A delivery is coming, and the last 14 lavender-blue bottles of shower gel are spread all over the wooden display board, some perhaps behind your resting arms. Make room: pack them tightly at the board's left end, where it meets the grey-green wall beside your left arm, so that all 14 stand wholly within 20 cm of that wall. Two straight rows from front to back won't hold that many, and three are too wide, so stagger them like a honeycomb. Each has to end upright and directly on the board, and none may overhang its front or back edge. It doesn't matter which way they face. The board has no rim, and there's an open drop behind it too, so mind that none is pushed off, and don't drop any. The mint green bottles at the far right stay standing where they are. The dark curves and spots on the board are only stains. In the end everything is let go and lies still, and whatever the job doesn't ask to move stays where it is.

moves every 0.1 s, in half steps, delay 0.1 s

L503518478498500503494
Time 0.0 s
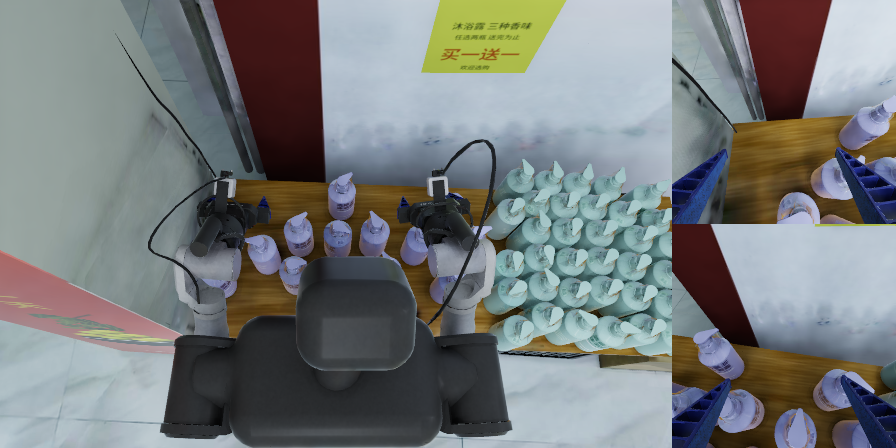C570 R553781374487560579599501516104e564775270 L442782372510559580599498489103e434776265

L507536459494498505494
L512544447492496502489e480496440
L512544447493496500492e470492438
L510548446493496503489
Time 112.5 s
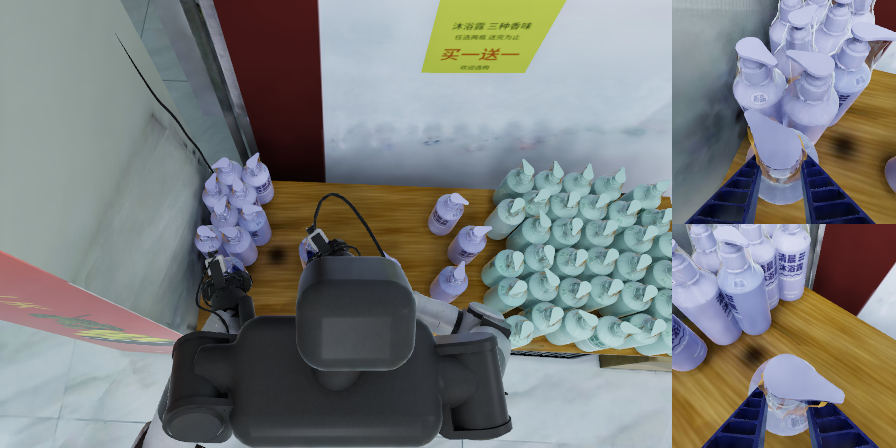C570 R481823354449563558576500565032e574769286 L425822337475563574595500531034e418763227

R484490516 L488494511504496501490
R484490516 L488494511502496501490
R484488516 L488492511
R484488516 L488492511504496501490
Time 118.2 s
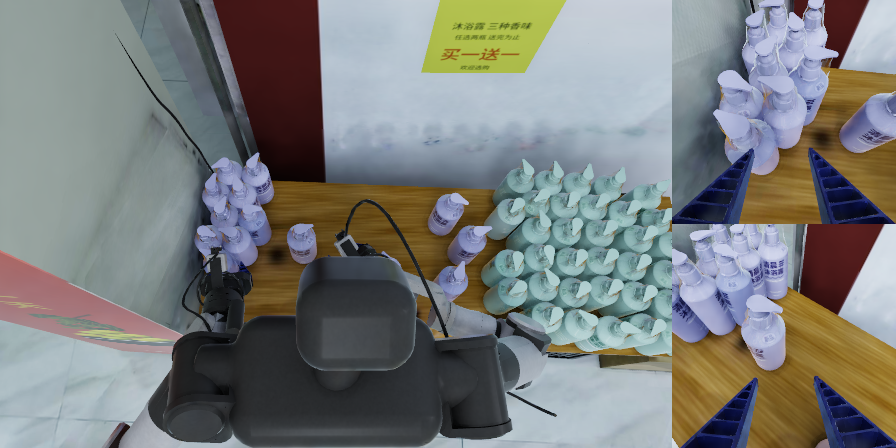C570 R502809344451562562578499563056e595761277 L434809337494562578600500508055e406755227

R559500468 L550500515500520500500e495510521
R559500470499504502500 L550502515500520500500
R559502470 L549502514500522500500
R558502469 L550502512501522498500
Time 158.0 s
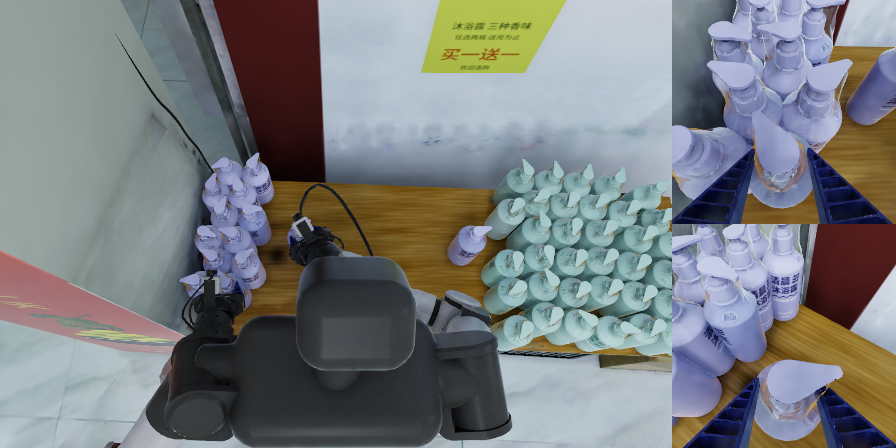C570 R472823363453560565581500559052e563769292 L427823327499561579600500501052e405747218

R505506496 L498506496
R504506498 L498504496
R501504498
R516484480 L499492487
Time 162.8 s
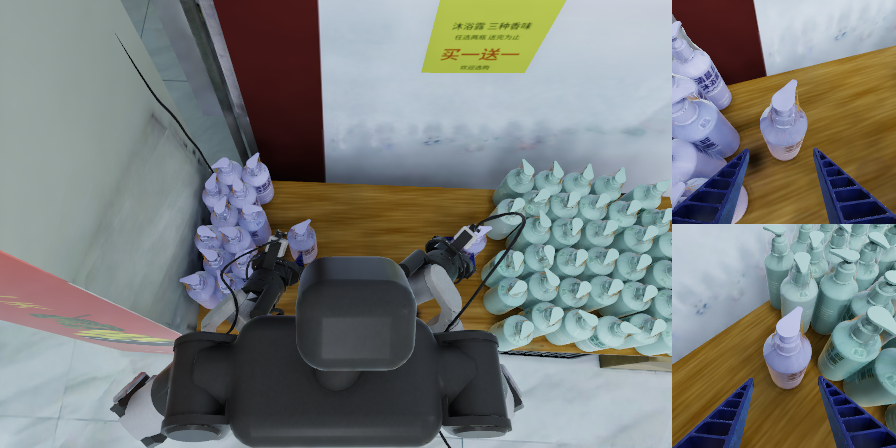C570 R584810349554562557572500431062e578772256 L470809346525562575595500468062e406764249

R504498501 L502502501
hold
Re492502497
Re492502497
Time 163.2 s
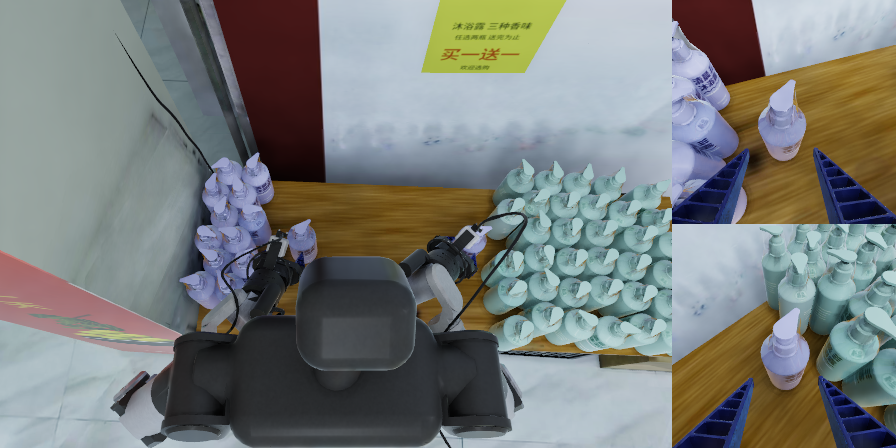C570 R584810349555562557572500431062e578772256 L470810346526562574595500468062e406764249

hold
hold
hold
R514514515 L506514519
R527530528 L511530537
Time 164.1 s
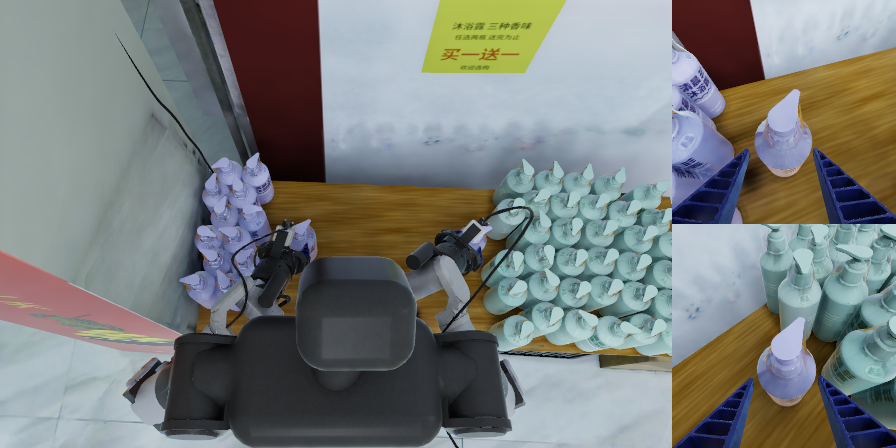C570 R591818357554562557572500431062e579771259 L473818356526561575595500467062e410768257

R530532528 L514534536
R524524521 L510526528
R513514514500502500460 L507514515500500500460
R504504505500502500460 L503506502500500500460
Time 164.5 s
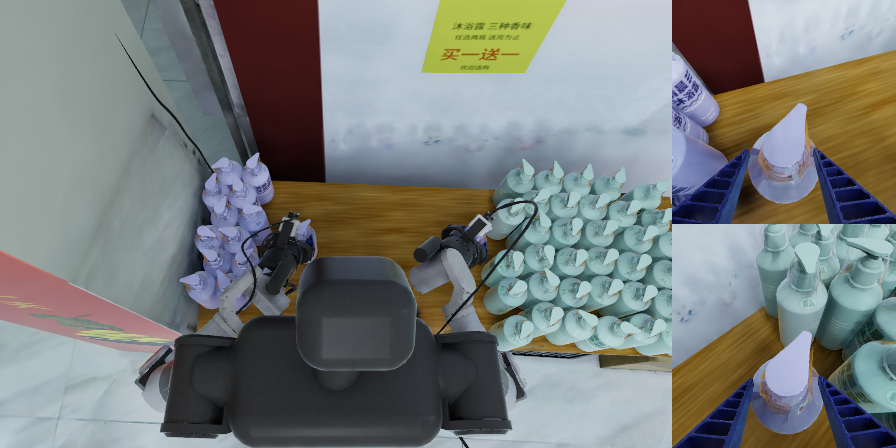C570 R597824362555562557572500431055e581771263 L475823363526562575595500467055e414770263

R499500502500500500460 L502502497500502500460
R499500502500500500468 L501502498499500502468
R500500500500500500468 L501502498499500502468
R500500500500500500468 L501502498500500500468
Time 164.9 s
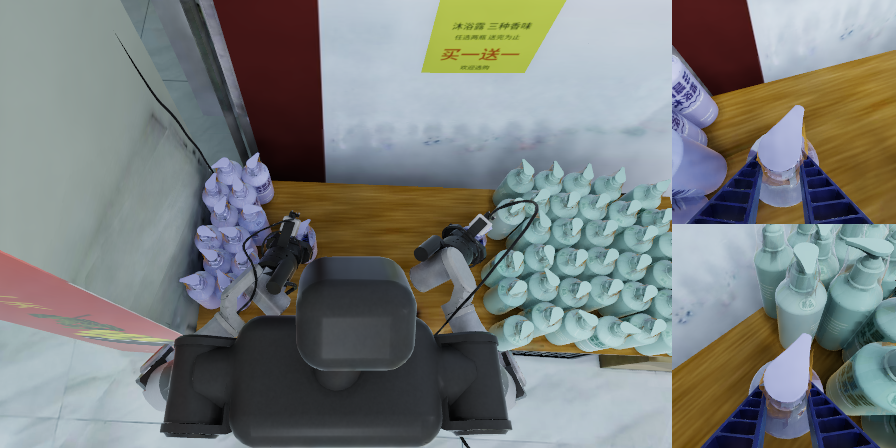C570 R597824362555561556572500430033e581771264 L476824363526561574594500467032e415771263

R493486500 L499492494
R487474501500498500490 L498480492
R462470505503488499490 L499472477
R441472508503478499490 L503464468
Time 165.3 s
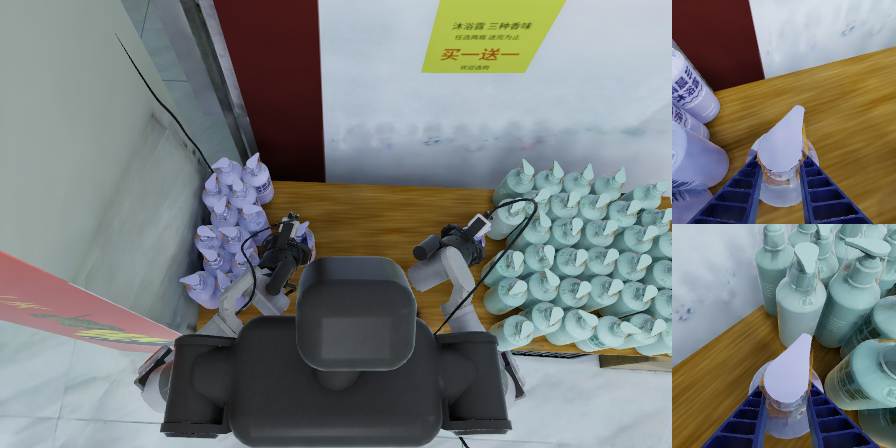C570 R593822362553562558574500432033e580771263 L474823360525563573595500468032e413770261

R431484506503476499490 L501472460
R432488507503476499490 L497482454
R431490506503476499490 L494488452
R431490506503476499490 L495486455502500497490
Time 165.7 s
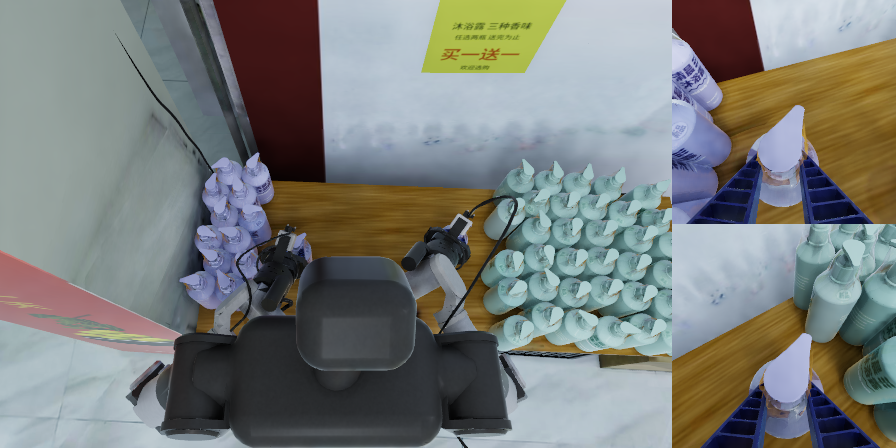C570 R579821362542562566584500446033e580771261 L473821350525563573595501467032e411768251

R431492506503474499490 L491484457504498498490e499488441
R429490507503474499490 L489484456e502484438
R429490507503476499490 L484486457502496497490
R429490507504476501490e489504495 L480486459
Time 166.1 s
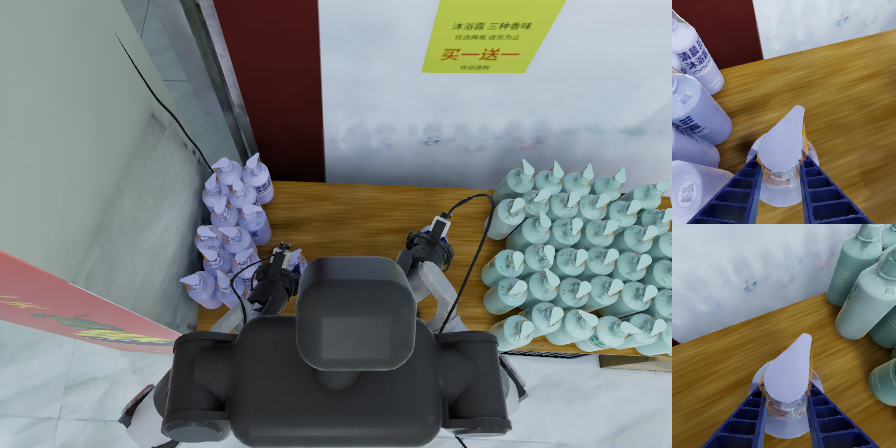C570 R564821362530563572592499462033e580771260 L469821339524564573595500469032e410764240

R428488509504474501490e489504498 L478486461504496498490
R428490506502476501490 L477484462506494499490
R428492506502476501490 L476486464504494498490
R426486509504476501490 L473486465504494498490
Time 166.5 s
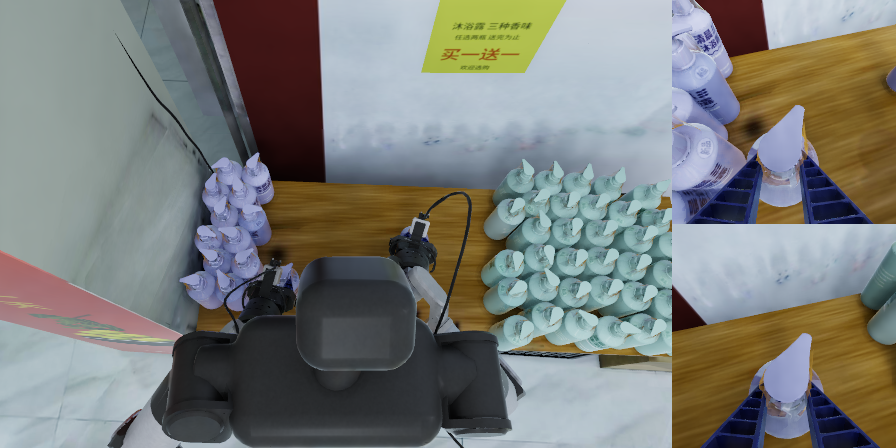C570 R552821362519563575597499476033e579772260 L464821330522563574596500472032e409759229

R426486509504474501490 L471486465503492499490
R426488509503474502490 L469486467503490499490
R427488508503476502490 L468488468504490498490
R428490506504476501490 L466488469504490498490
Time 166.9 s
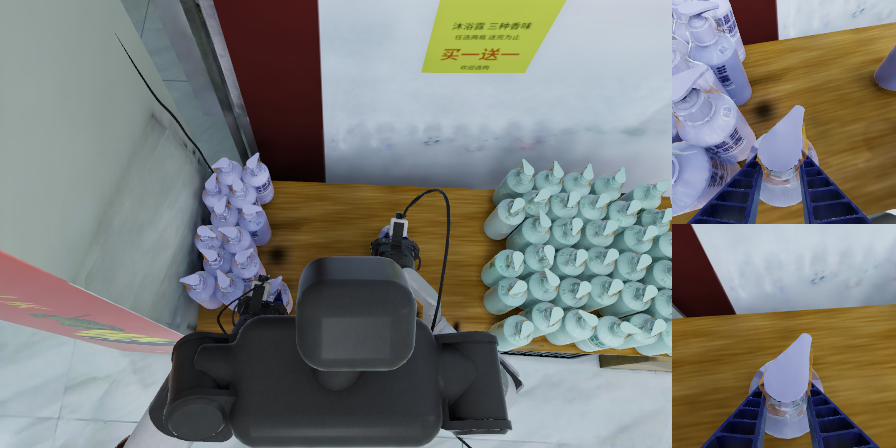C570 R536820362503563578600500496033e578772263 L457820320516563576598500479032e411750218

R425492507503476499490 L463488469503490499490
R423490505502474501490 L460488473503488499490
R425488507503474502490 L461488476503486499490
R427490508504476501490e486502520 L458488476503486499490
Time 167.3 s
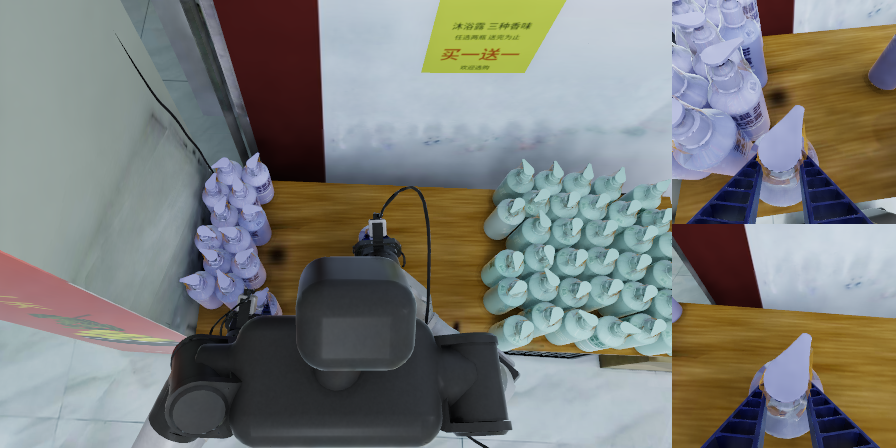C570 R522820362491563577599500511033e576772266 L450820313511563577599500486032e414743209

R428492506503476499490e484504523 L456488479504486501490
R423490505503476502490 L452490481504484501490
R425488507503476502490 L449494482503482499490
R423490505503474502490 L448494484502482501490
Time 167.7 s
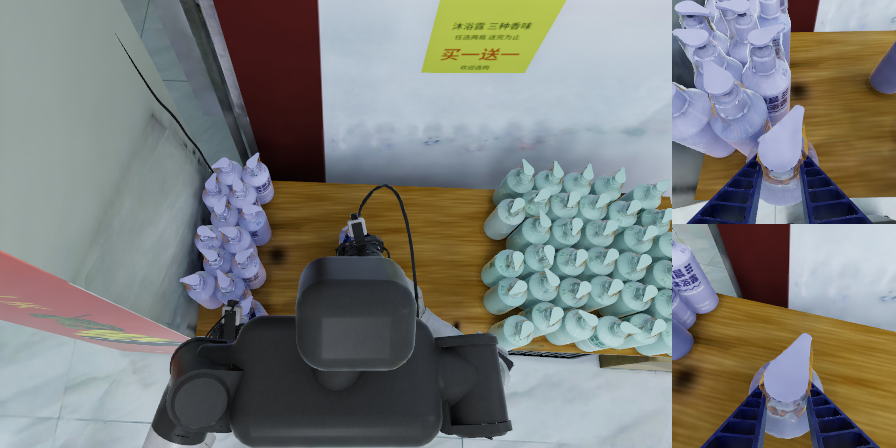C570 R506821362477563574595500530033e574773272 L439820307501563578600500499032e422736202

R425490507503474502490 L447494488502482501490
R428490506502476501490 L450496492503480499490
R455488505503486502490 L468494500504488501490e528498490
R459490506503488502490 L472496505503490502490
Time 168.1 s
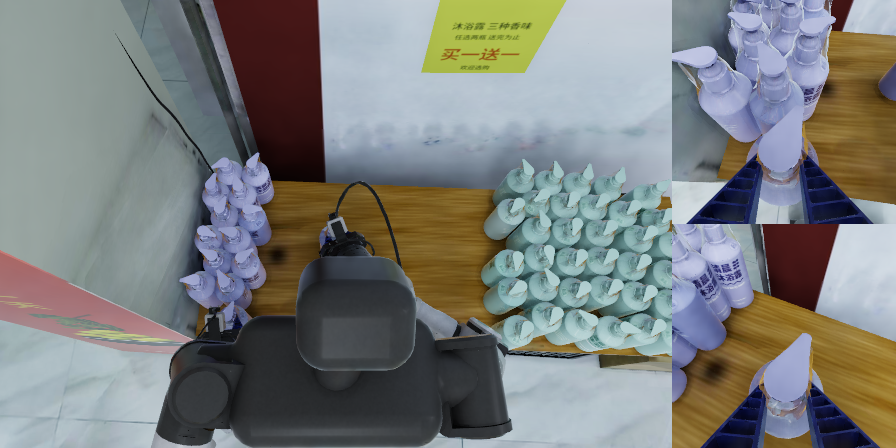C570 R494820362465562570590501544033e571772279 L430820304491563577599500512032e428734199

R456498504503486499490 L468496507502488501490
R451494505503486502490 L467498506502486501490
R465490505503490502490 L480496508503492499490
R475492505503492502490 L483496510503494499490
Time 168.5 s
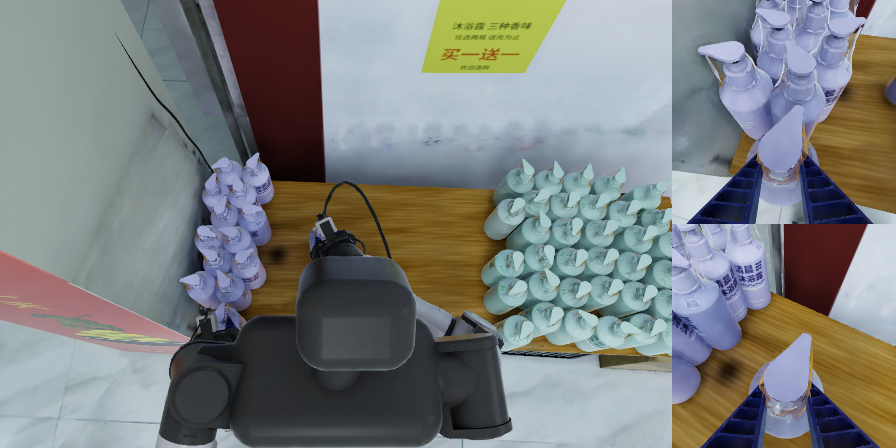C570 R488822362461563567586500551033e570772282 L425821303485563576598500519032e431735198

R473494503503492502490e500492524 L482496512502494501490
R473492503502492501490e499492526 L483494510503494502490
R478492507502492501490 L488494511503494502490e511508502
R481492506503494502490 L490494510
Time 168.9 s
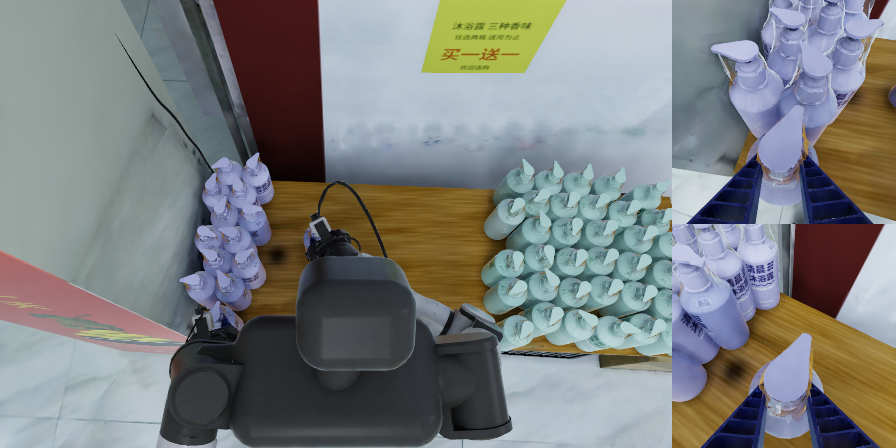C570 R484822362457563565583500555033e569771285 L421822304481563576597500524032e431736199

R481492504503494502490 L490494510503496499490
R479490502503494502490 L490494510
R479490502 L488494511502496501490
R483490503 L492494509
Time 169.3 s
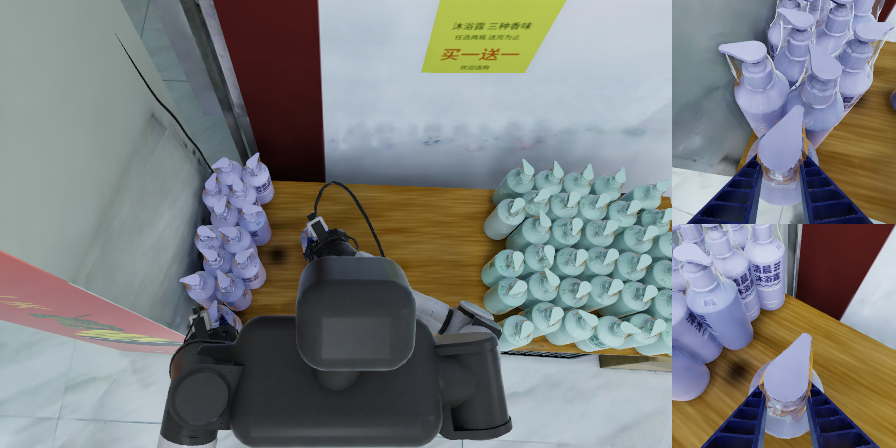C570 R482823362456563564582500557033e569770287 L420822304480563575597500526032e431737199

R489490505e503494514 L496492509
R491488506e504494515 L499490509
R492488504 L499490509
R492490504 L499490509
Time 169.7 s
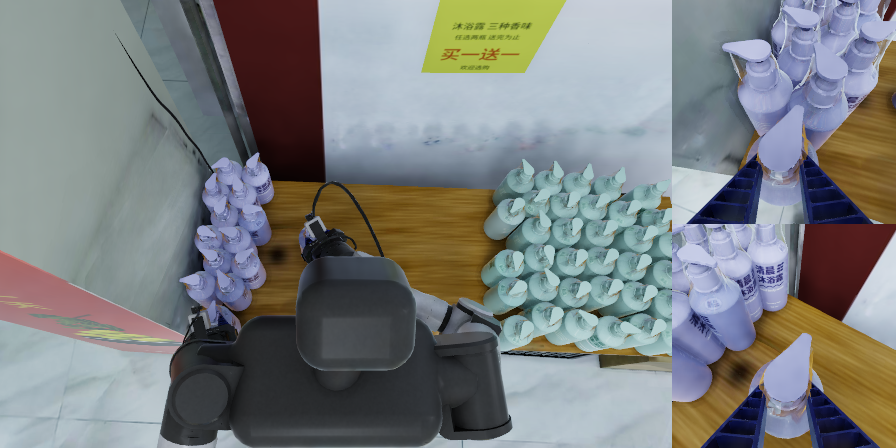C570 R481823362455563564582500558033e569770288 L419822304479563575596500527032e431737199

R494490505 L499490509
R495490504 L500492507
R498492503 L499496504
R498496503 L499498504
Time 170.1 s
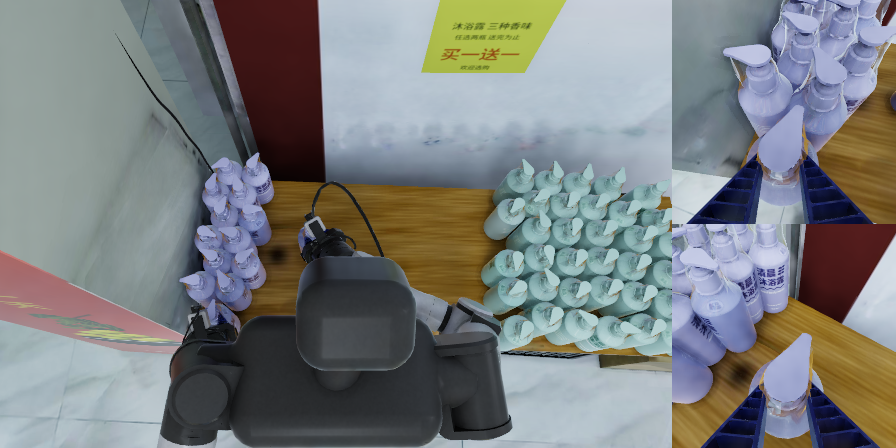C570 R480822362455562564582500558033e569770288 L419821305479562575596500527032e431737199

R499498502
hold
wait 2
R487502501 L490502508
R477504501 L482502512
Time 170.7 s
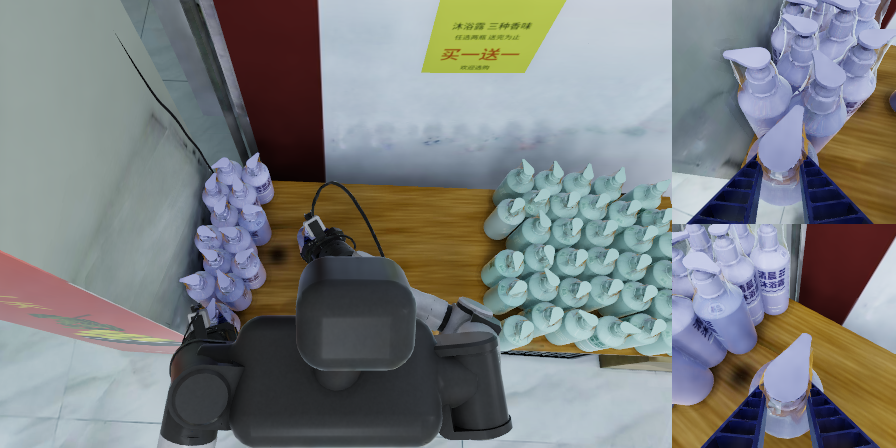C570 R480822363454561564582500558033e568770288 L419821306479562576596500527032e431738200

R474504499 L481502514
R485506497 L488504506
R488506499 L489504505
R488506499 L489506505
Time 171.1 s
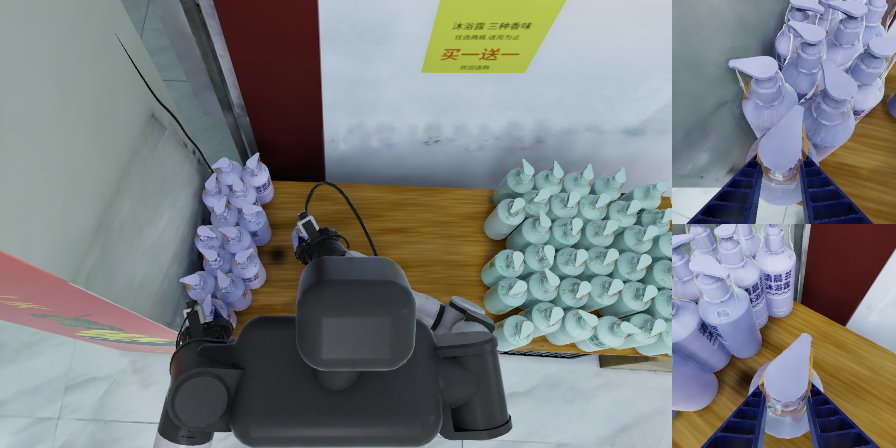C570 R476822363454561564582500558033e565770289 L416821308479562576596500527032e427739201

R487504498e494494515 L488506504
R487506498e496492519 L491506503
R490504500 L492506502
R494506498 L494508501
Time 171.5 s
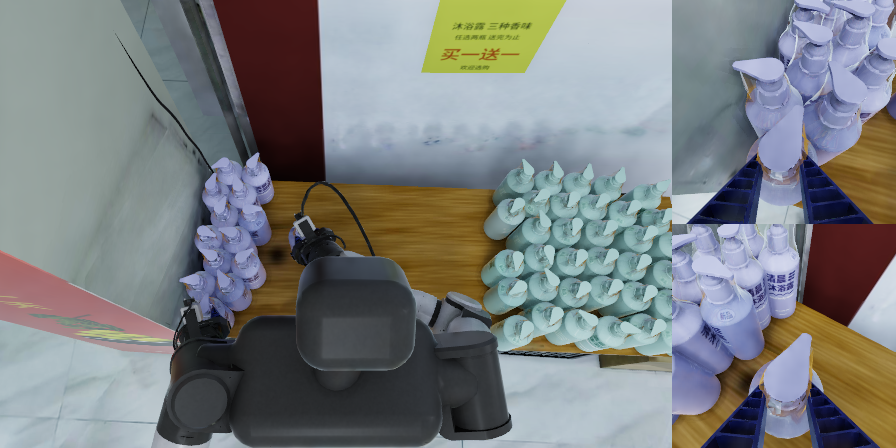C570 R474823363454561564582500558033e563769291 L414822309479562576596500527032e425740202

R494508498 L494510501
R497508498 L497506501
R497504498
R497502498
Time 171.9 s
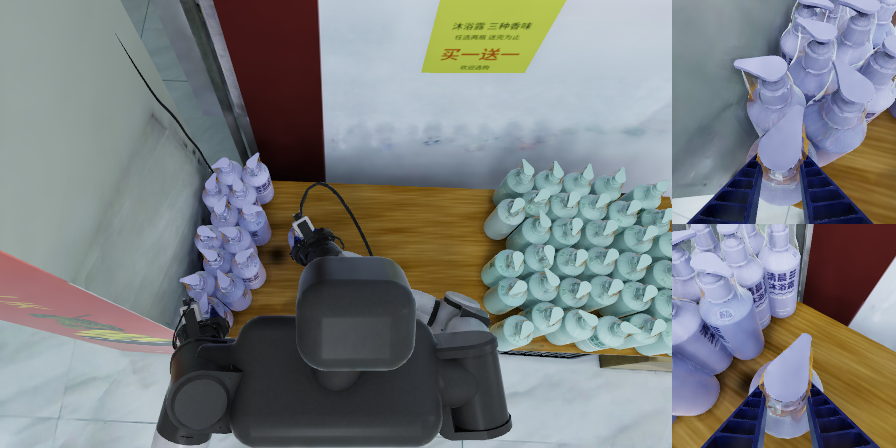C570 R473824363455561565582500558033e562769291 L414823310479562576596500527032e424741203

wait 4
R498500499500500500522 L500502500500500500522
R500500500500500500522 L500502500500500500522
R501502498500500500518 L500500500500500500518
R508508496 L499504494
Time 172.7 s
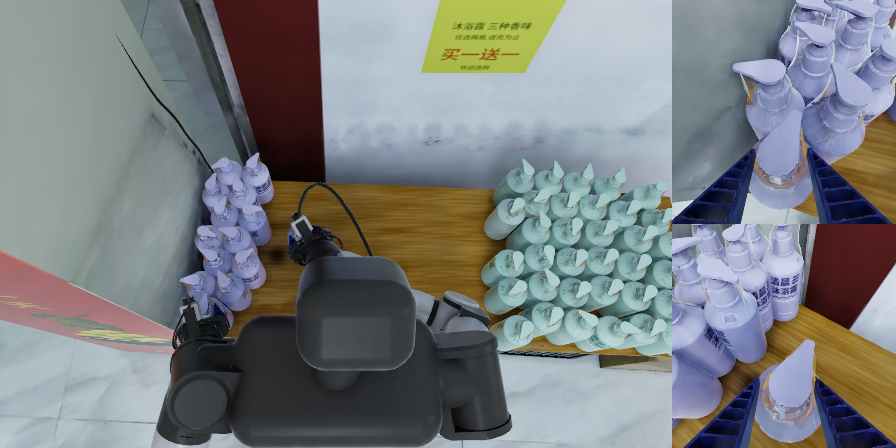C570 R472823363453560565581500558052e562769292 L414823310479561576596500526052e424741203

R507508497 L499504494
R504506498 L501504496
R504504498 L499504497
R516486480 L506486477
R528466459 L512466457
